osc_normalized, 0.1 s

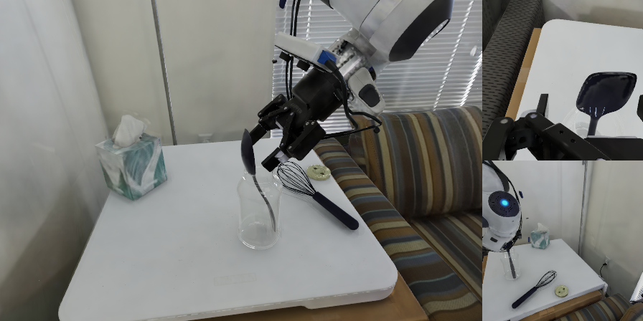R 631 164 209, 32 68 -66, 90 -43 0, 88. Camera 321 458 453, 66 -55 -51, -65 -76 -2

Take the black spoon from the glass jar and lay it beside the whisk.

[0.000, -0.002, 0.001, 0.000, 0.000, 0.000, -0.91]
